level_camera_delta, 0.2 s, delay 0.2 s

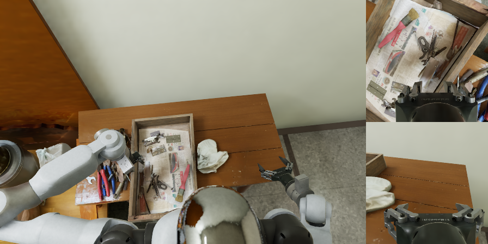R 382 1057 330, -24 57 78, 95 -1 31, 102. L -196 1057 296, 17 98 2, -80 16 -58, 47. Camera 1182, 0 90 44, 100 0 0

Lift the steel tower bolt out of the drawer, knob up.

L515502503500531516501
